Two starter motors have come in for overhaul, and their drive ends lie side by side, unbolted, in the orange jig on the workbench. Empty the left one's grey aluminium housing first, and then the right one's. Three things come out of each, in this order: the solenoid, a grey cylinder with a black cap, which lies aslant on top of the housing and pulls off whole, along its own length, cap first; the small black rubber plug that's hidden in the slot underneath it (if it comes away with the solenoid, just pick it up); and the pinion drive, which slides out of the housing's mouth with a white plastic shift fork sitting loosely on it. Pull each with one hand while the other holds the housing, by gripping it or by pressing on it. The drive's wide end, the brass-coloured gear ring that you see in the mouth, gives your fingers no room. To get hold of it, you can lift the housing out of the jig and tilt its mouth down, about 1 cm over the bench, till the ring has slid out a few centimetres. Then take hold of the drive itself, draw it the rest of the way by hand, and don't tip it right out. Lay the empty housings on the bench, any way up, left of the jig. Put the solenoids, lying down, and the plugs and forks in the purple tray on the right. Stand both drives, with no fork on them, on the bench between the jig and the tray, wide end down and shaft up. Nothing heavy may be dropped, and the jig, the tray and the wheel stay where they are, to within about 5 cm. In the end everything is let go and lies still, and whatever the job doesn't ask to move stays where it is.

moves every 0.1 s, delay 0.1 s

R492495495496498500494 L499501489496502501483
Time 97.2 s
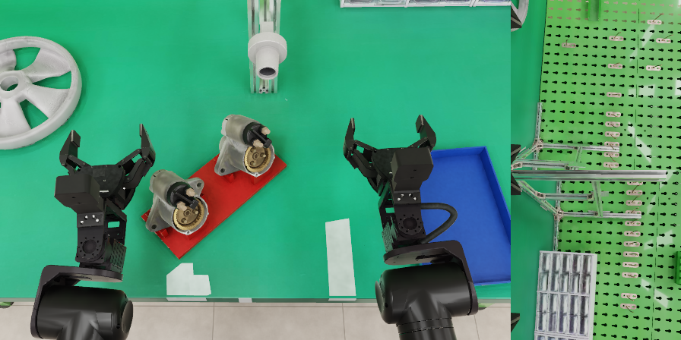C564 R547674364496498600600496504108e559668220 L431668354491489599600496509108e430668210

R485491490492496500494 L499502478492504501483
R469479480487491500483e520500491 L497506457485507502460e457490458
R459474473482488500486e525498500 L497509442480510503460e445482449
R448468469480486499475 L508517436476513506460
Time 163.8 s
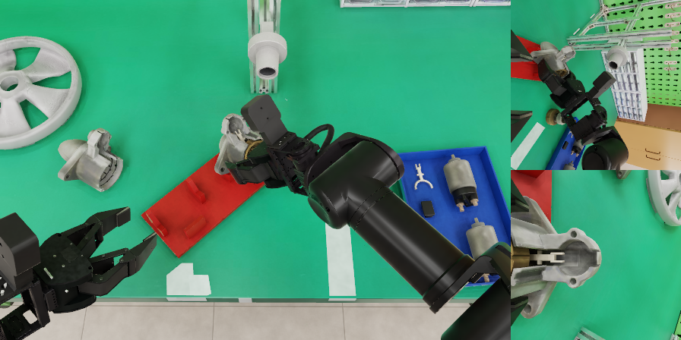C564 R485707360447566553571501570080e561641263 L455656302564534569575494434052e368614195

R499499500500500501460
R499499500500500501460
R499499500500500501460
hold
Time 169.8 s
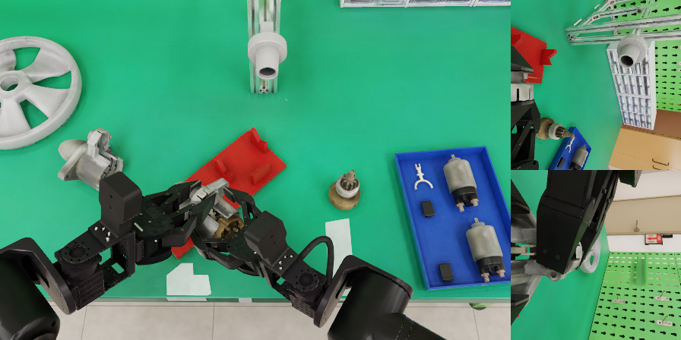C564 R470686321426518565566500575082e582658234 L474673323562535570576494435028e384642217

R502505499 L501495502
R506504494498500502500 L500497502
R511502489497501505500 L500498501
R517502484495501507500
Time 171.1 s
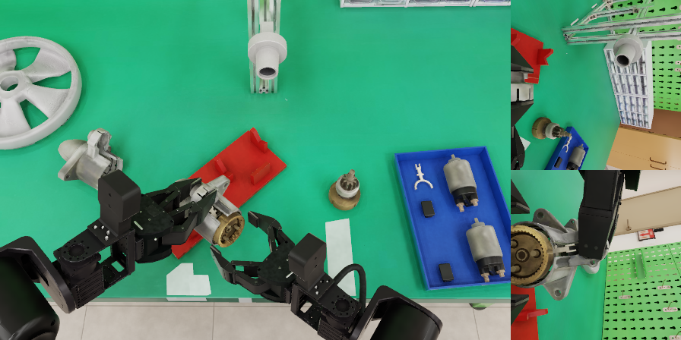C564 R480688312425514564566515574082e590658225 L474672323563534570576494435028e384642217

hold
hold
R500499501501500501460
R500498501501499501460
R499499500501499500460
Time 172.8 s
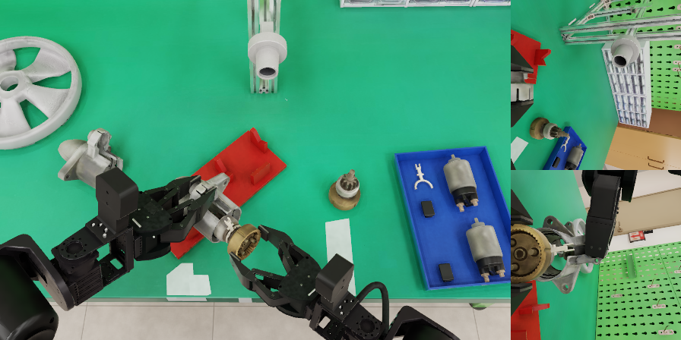C564 R488686306424507565565516574061e596656219 L473671325563533570575494435028e383641218

R508495495506501508490 L464505526
R503493498506500508490 L454509521495496506490
R500491500507500508490 L448513513491494510490
R499490501507500509490 L439516503487494515490
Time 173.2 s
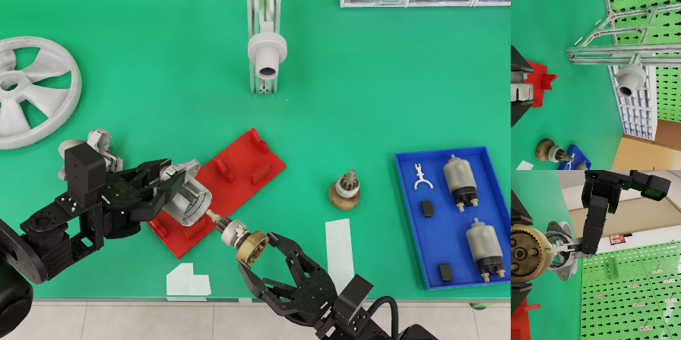C564 R491685303424494565564516575061e594658215 L459673333560539570578494437028e381637220

R499491501507500509490 L431518496483492518490
R500491501507501509490 L426519494482491521490
R500491502507501509490 L428518495483492520490
R499491501507500509490 L442523496486493516490
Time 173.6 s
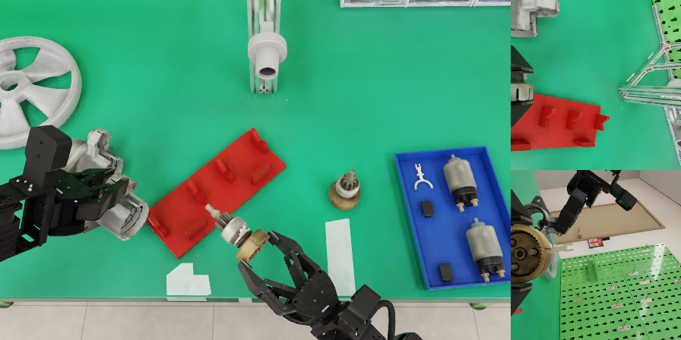C564 R491683303426481564562517577061e588661214 L436681331542565564584499445028e375627222

R499491502507500509490 L456529496489494512490
R499491502507501508490 L477538495493497506490
R499491502507501508490 L491544496496499502490
R500492503504500505490 L499538494497500501490
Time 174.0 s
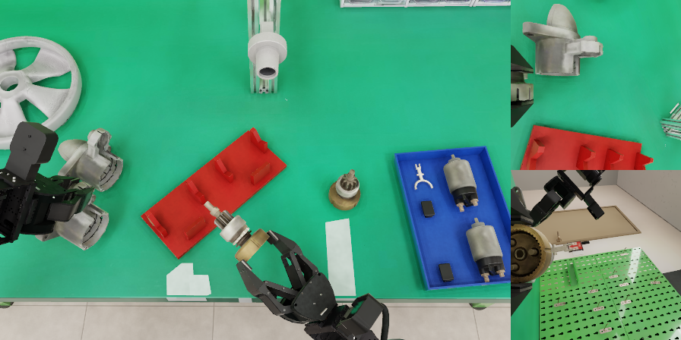C564 R491681303429466562560517578061e579665215 L417692331525578557587507452028e375625226

R500494503 L499530492497500501490
R500494502 L498516495498500500524
R500493502 L497511495498500500524
R500493502 L497508495498500501521
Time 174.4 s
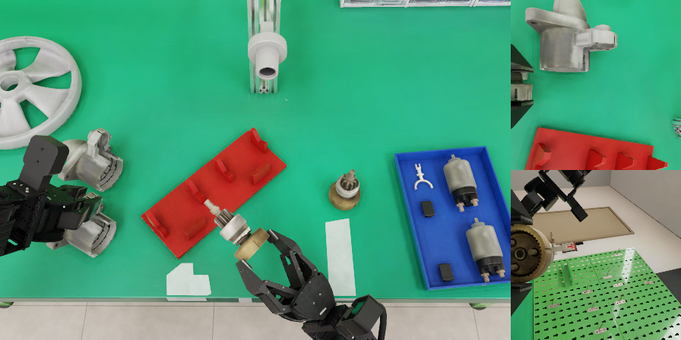C564 R491681303430464561560517579061e576666215 L418699331526579556587506451037e377628226

R500493501 L497509493497499501506
R501495501 L497509493497499501500
R501497501 L498508493
L498506495
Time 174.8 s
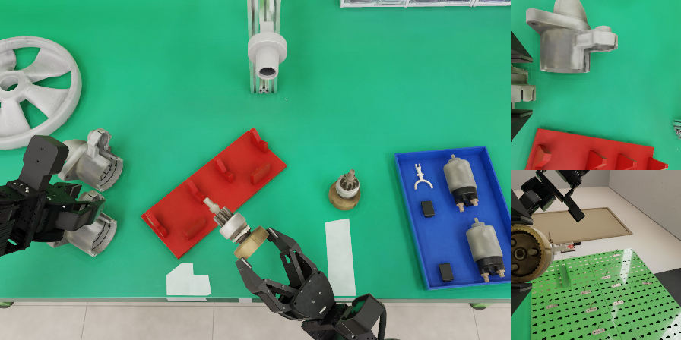C564 R491680304430463561559517579061e576666215 L417700331525579556587507452050e377628226

L499505496
L499503497
L500502498
hold
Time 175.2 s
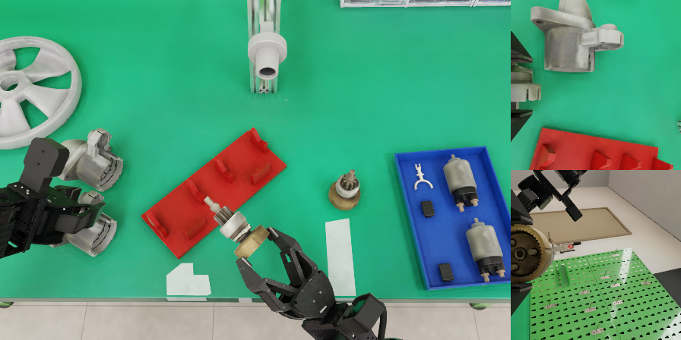C564 R491679304430462561559516579061e576666215 L417701330525580555587506452050e377628226

hold
hold
L497491494
L494482488
L497468481499499495500
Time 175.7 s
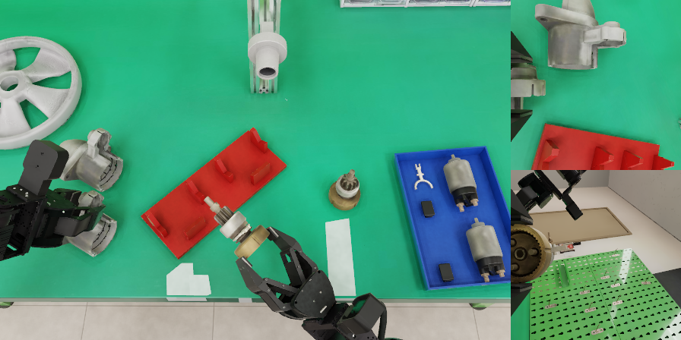C564 R491679304430462561559516579061e576666215 L417699328525580554587505452050e376626224

L504461474497497489500
L523462473494494475500
L542468473491491464500
L549473472489489460500
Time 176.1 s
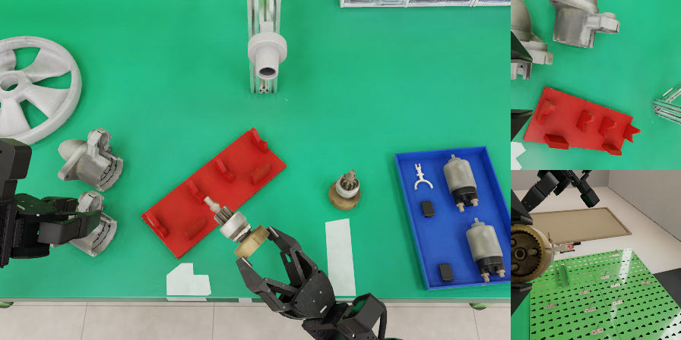C564 R491679304430462561559516579061e576666215 L423686319540576552588484456050e370617218

L550475472488490460500
L550476471488490460506e504519474
L552475472488490459506e511535469
L549483480490491465505
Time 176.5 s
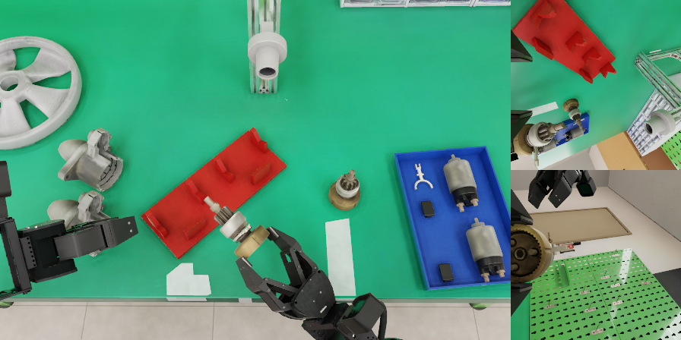C564 R491679304430462561559516579061e576666215 L447671307574545550561424478053e370619208

L545491489492493472500
L535500499496496484500
L525506507499499494500
L511503509
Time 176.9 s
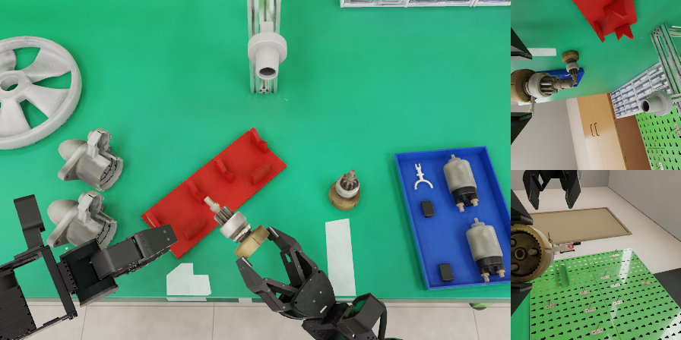C564 R491679304430462561559516579061e576666215 L463669303581525553535407491056e376633202

L504499505
L500498502
hold
hold
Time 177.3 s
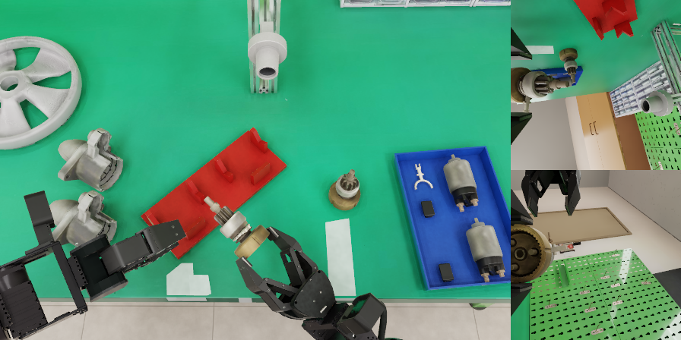C564 R491679304430462561559516579061e576666215 L465670305581524553534406490056e378636204

L506502506
L512504511499500499500
L522506518499500498495
L529507524499500498495
L529506521
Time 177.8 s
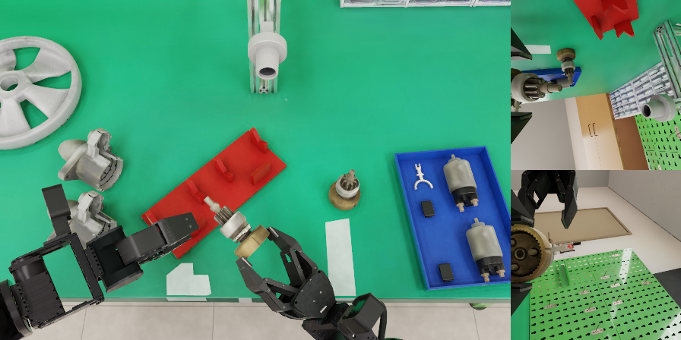C564 R491679304430462561559516579061e576666215 L471673310581524553533406492054e382642208

L524503517
L518502513
L515502510
L507501505500500500460
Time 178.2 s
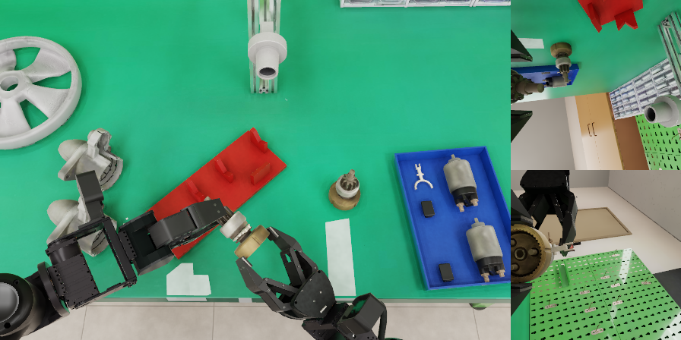C564 R491679304430462561559516579061e576666215 L480675316582524552532406492052e389648215

L502500502500500500460
L500499501500500500460
L500499501500500500474
L499499501500500500474
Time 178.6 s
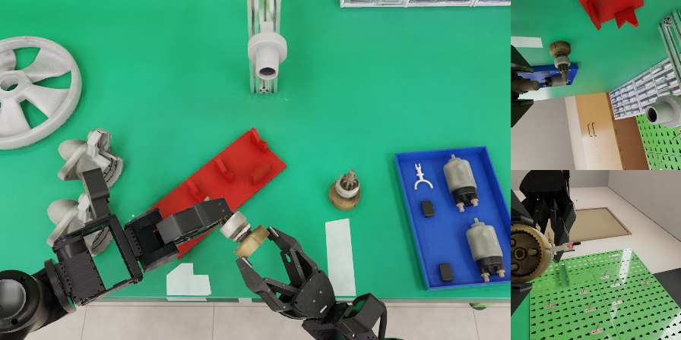C564 R491679304430462561559516579061e576666215 L481675317582524552532406492028e391649216

L499500500500500500474
R499501500500500500514 L500500500
R499501500500500500513
R499501500500500500512
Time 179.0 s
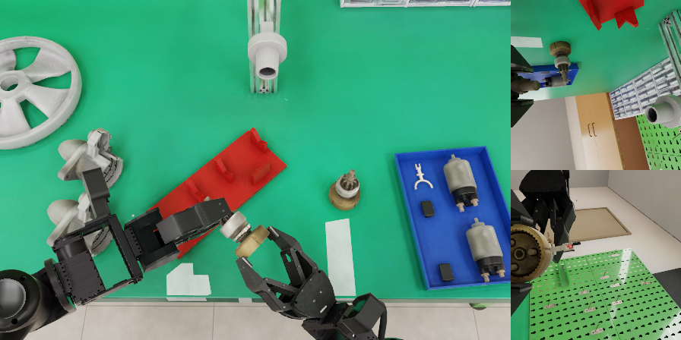C564 R491679304430462561559516579065e576666216 L481675317582524552533406493028e391649216

R500504499 L500497500
R500504499 L500497500
R500503499 L500497501
R500503499 L500498501
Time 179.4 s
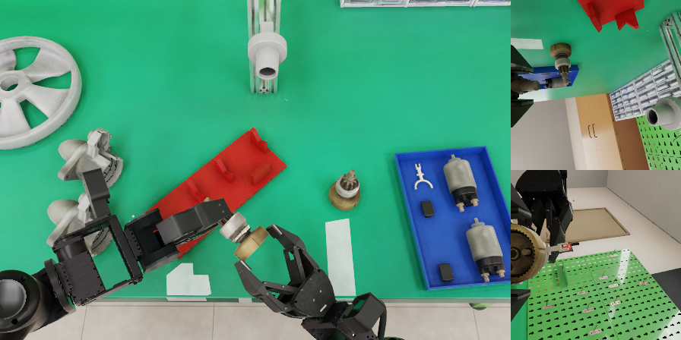C564 R491678304430461560559516579073e576666216 L481676316582525552533406493028e391649216

R500502499 L500498501
R504494496 L500498501
R507486493
R509478491500500498490
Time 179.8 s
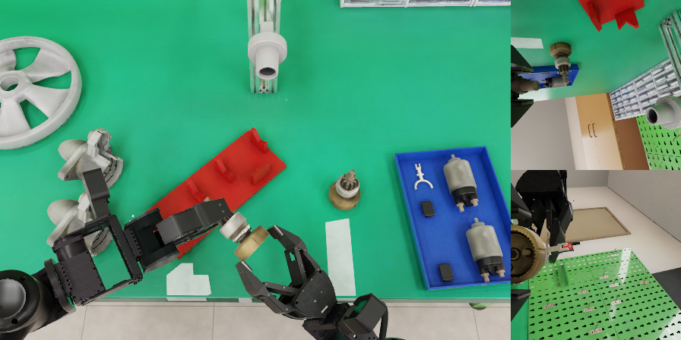C564 R491678304430462561560516579073e577666215 L481675316582524552533406493028e391649216

R509474490499500496490
R503479497498501490477
R495487504498501485482
R491488508498500483474
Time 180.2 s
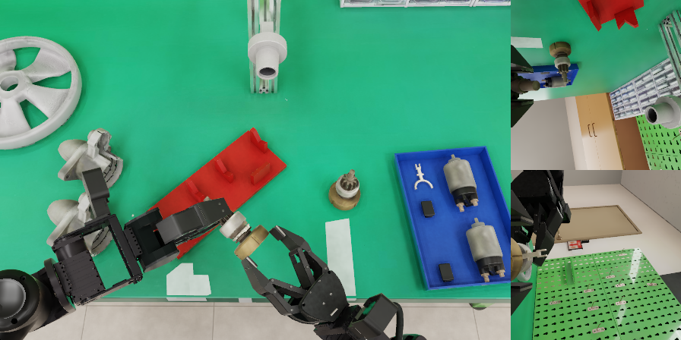C564 R493671301427472563562512577056e591660213 L481675317582524552533406492028e391649216

R490488510498501482482
R491488508499501485481
R492489505500500489488
R496493502500499494467
